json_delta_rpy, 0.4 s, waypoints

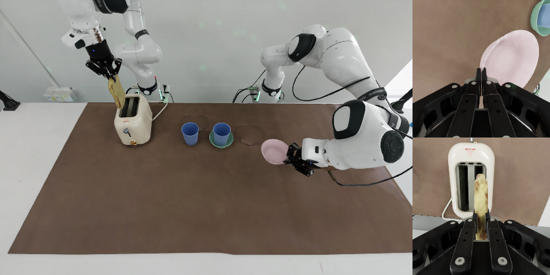R 337 -424 297, 0 -1 -100, 11 -99 1, 14. L 644 285 145, -38 -26 -89, -73 -50 46, 3. Camera 993 -39 788, -59 1 -81, 1 100 1

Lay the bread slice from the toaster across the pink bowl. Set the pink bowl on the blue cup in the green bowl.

{"right": {"position": {"x": -0.8, "y": 2.3, "z": 0.4}, "rotation": {"roll": 0.6, "pitch": 0.0, "yaw": -0.4}, "grip": 0.15}, "left": {"position": {"x": 1.7, "y": 0.5, "z": -0.9}, "rotation": {"roll": -0.2, "pitch": 0.0, "yaw": 0.1}, "grip": 0.00}}
